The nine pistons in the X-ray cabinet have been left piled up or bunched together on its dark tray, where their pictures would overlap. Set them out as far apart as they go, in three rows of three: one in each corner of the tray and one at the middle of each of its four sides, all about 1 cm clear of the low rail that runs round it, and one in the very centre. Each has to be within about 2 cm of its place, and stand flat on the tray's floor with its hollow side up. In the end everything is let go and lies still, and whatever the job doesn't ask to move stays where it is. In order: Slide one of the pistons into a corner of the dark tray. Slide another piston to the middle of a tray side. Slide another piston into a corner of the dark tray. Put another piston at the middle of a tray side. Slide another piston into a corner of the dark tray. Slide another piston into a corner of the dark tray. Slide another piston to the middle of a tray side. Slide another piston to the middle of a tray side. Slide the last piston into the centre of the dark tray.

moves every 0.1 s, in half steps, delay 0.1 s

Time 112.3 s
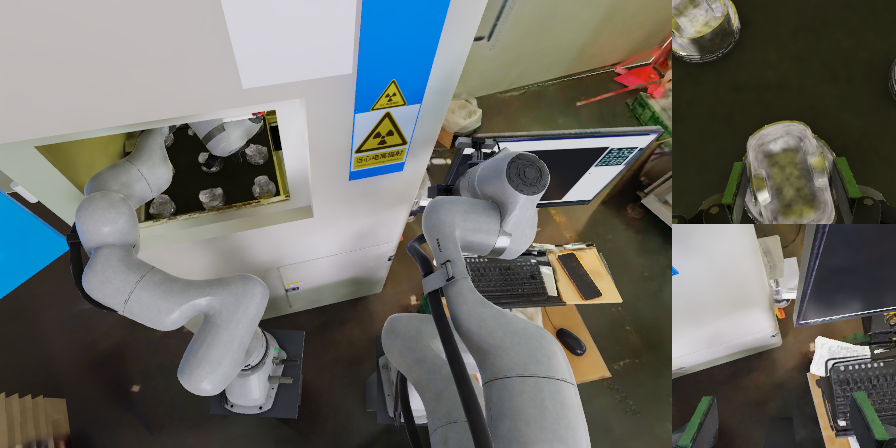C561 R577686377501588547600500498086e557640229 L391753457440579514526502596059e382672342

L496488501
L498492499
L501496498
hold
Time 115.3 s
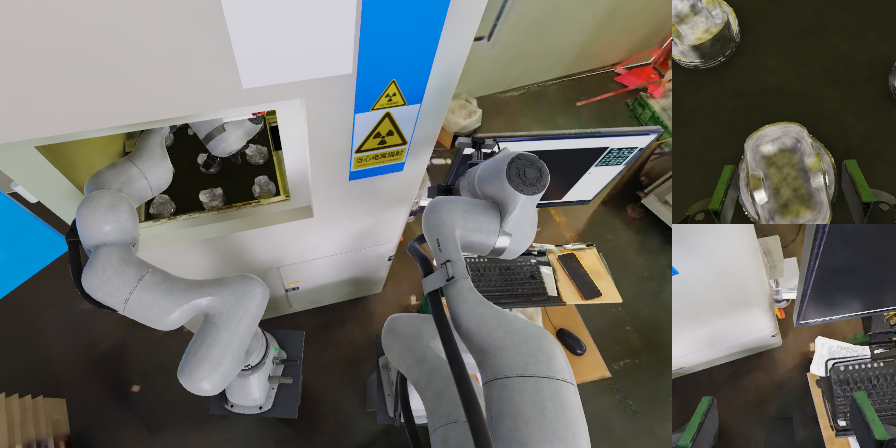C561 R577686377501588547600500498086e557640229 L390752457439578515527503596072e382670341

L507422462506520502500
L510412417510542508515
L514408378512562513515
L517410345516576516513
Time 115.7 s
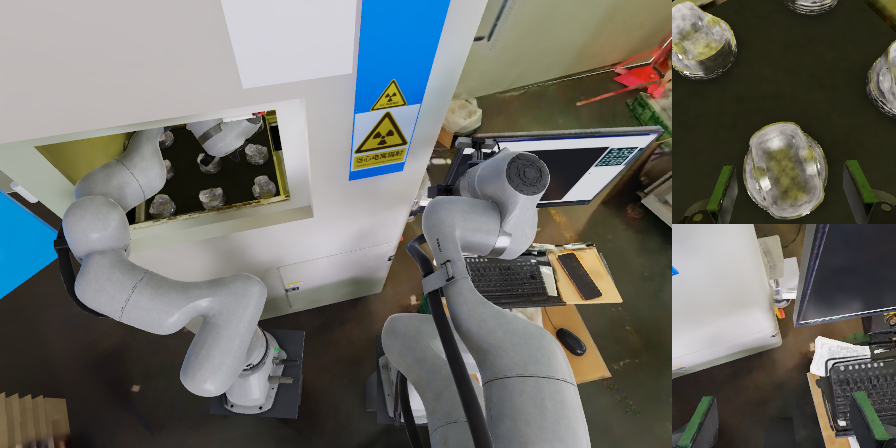C561 R577686377501588547600500498086e557640229 L393743455441577525537498593077e379666333

L523414321514582520500
L528418313516584521500
L535420315515584522500
L540420321516584521500
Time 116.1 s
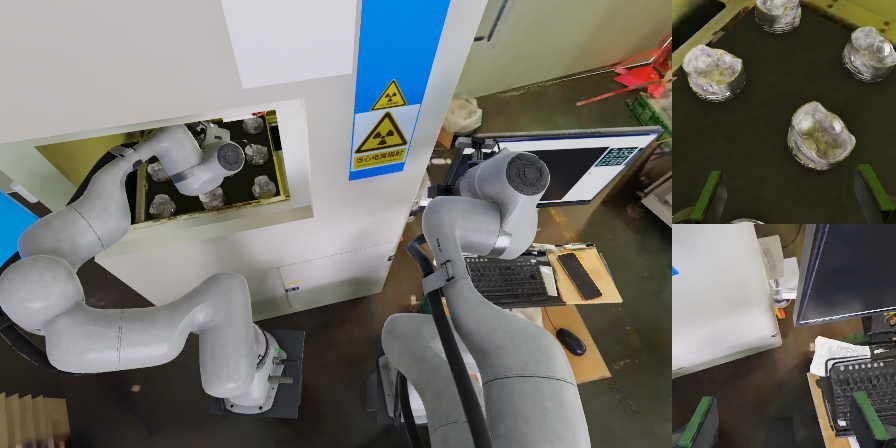C561 R577686377501588547600500498086e557640229 L395728431453567558574494567086e374659291

L542416326516584521500
L542412339519582517500
L541406347522578516500e654562243
L534420385521558514500e637540317
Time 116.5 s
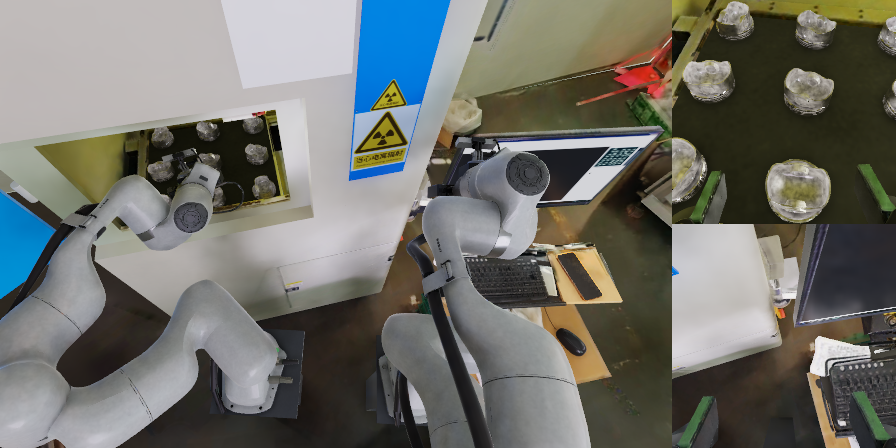C561 R577686377501588547600500498086e557640229 L399720411474560575594496535086e383660255

L529440419516540510500
L525470458506524506500
L528490487501516504500
L525498500497510501500
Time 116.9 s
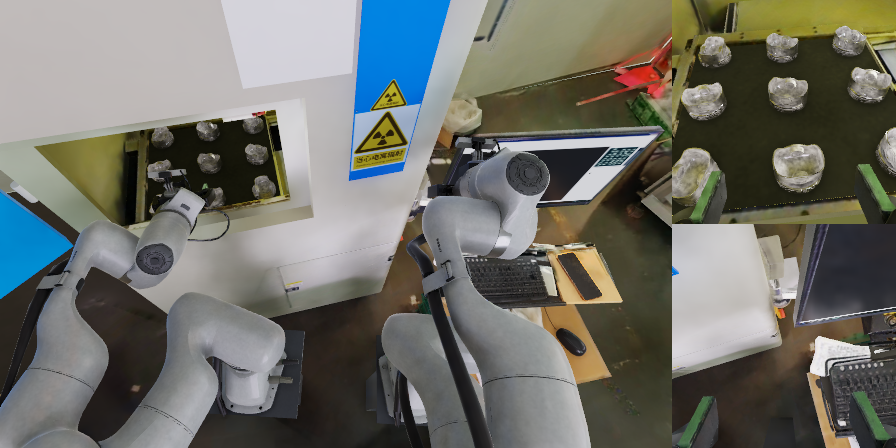C561 R577686377501588547600500498086e557640229 L400710398486552584599499517086e400664234

L521502501496506501500
L515502501496504499500
L511502498
L509500499
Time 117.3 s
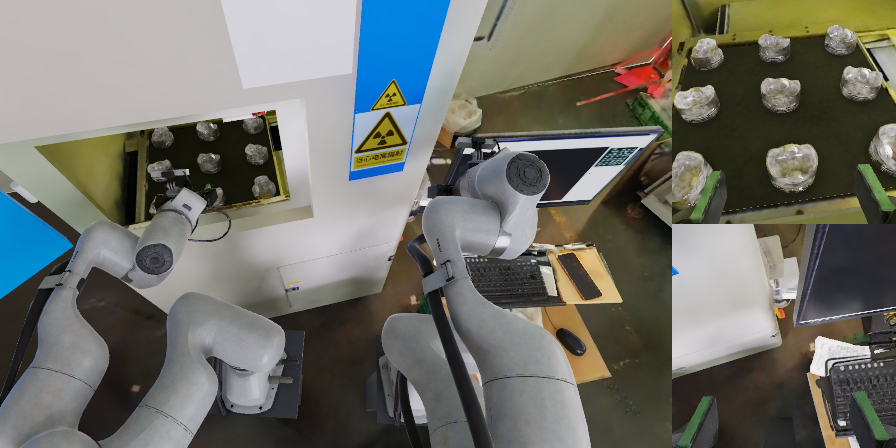C561 R577686377501588547600500498086e557640229 L402710398489552584599499514086e400664234

L505500498
hold
hold
hold
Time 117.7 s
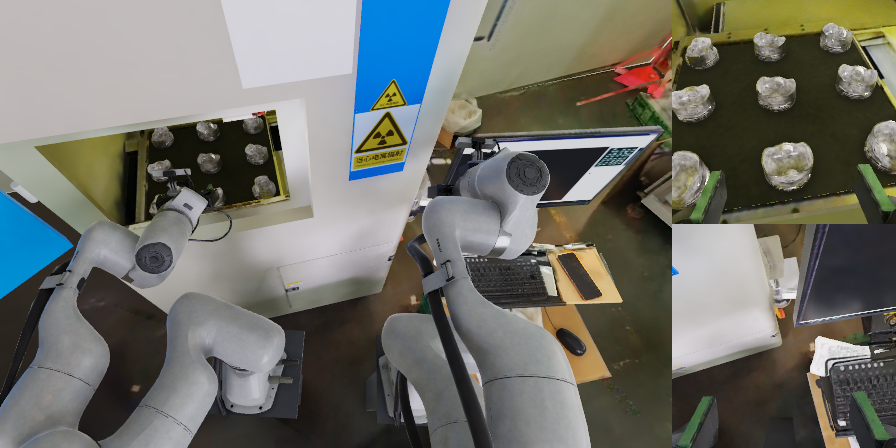C561 R577686377501588547600500498086e557640229 L403710398490553584599499513086e400664234

hold
L496502499
L496502499
L496502499
L496502499
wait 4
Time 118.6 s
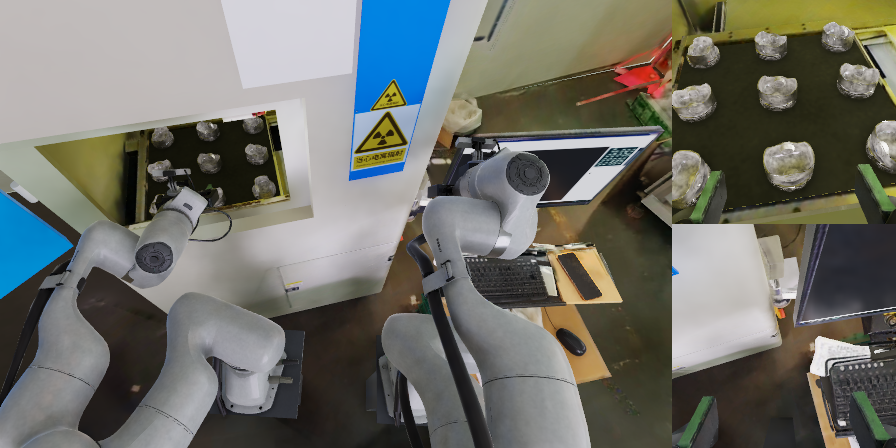C561 R577686377501588547600500498086e557640229 L403710398489553584599499513086e400664234

hold
hold
hold
hold
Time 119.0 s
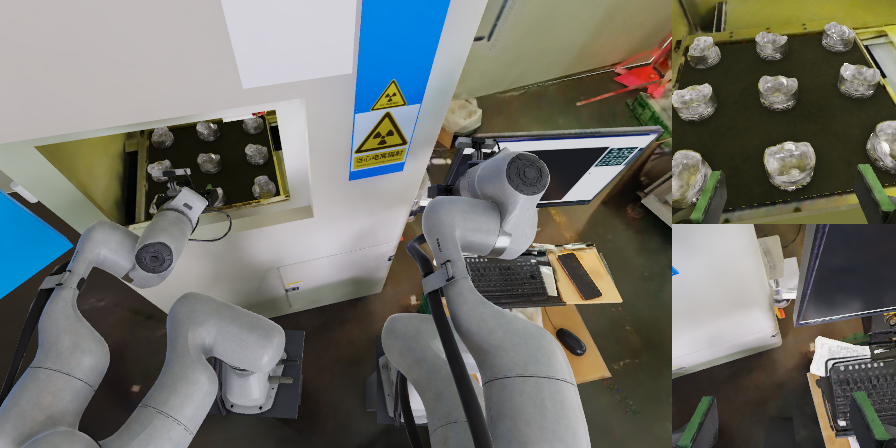C561 R577686377501588547600500498086e557640229 L402710398489553584599499513086e400664234

hold
hold
hold
hold
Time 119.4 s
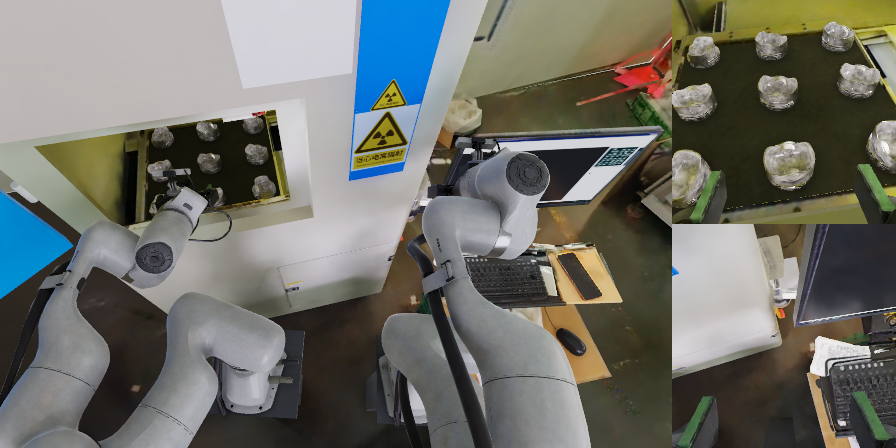C561 R577686377501588547600500498086e557640229 L403710398489553584599499513086e400664234

hold
hold
hold
hold
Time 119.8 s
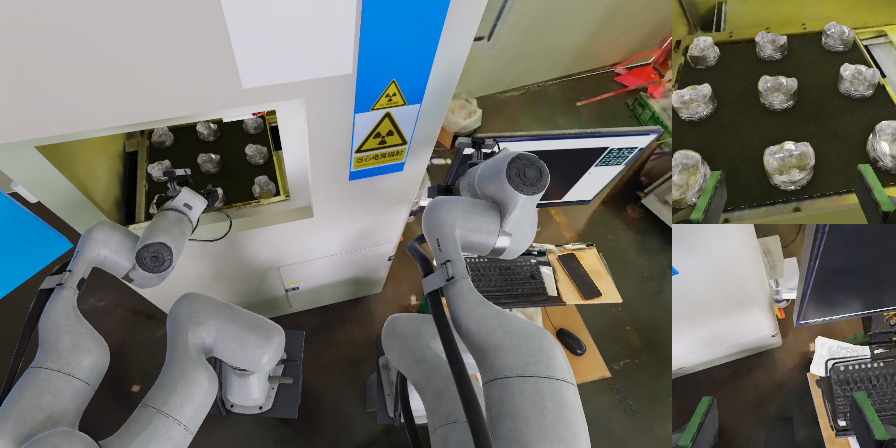C561 R577686377501588547600500498086e557640229 L403710398489553584599499513086e400664234

done
